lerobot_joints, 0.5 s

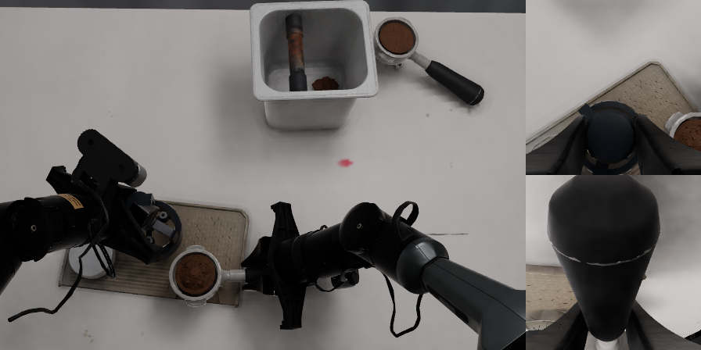R joints 31 110 -57 61 38 70, 267 -1 49, -4 63 -78, -100 -3 2, 25. L joints -17 91 -55 -28 35 44, 341 142 154, 39 -37 -84, -65 -76 3, 33. Camera 100 -9 899, 35 -1 -94, -3 -100 0
{"right_j1.pos": 30.9, "right_j2.pos": 110.1, "right_j3.pos": -56.6, "right_j4.pos": 61.0, "right_j5.pos": 38.0, "right_j6.pos": 70.4, "right_grip.pos": 25, "left_j1.pos": -17.0, "left_j2.pos": 91.2, "left_j3.pos": -55.4, "left_j4.pos": -28.1, "left_j5.pos": 34.7, "left_j6.pos": 44.3, "left_grip.pos": 33}

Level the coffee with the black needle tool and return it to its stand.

{"right_j1.pos": 30.9, "right_j2.pos": 110.1, "right_j3.pos": -56.6, "right_j4.pos": 61.0, "right_j5.pos": 38.0, "right_j6.pos": 70.4, "right_grip.pos": 0, "left_j1.pos": -18.6, "left_j2.pos": 84.6, "left_j3.pos": -67.7, "left_j4.pos": -17.7, "left_j5.pos": 48.1, "left_j6.pos": 29.6, "left_grip.pos": 0}
